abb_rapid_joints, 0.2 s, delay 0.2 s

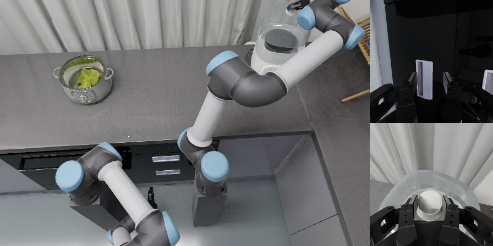R joints -237 -71 61 -100 -48 -63, 618 -711 1141, 69 15 -70, 22 -98 1, 39. L joints -323 -5 126 -155 -59 110, 67 21 312, 87 0 -49, 49 0 87, 42. Camera -409 -144 1917, 51 -4 -86, -7 -100 0
T_ROB_R: MoveAbsJ [-237.4,-70.9,61.3,-99.6,-48.1,-63.1], vmax, fine, tool0;
T_ROB_R: g_MoveTo 39.5;
T_ROB_L: MoveAbsJ [-323.4,-5.4,125.6,-155.5,-58.7,109.9], vmax, fine, tool0;
T_ROB_L: g_MoveTo 42.0;

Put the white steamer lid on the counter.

T_ROB_R: MoveAbsJ [-237.1,-71.7,62.4,-100.0,-48.2,-62.8], vmax, fine, tool0;
T_ROB_R: g_MoveTo 2.3;
T_ROB_L: MoveAbsJ [-323.4,-5.7,125.6,-155.5,-58.8,109.9], vmax, fine, tool0;
T_ROB_L: g_MoveTo 42.1;
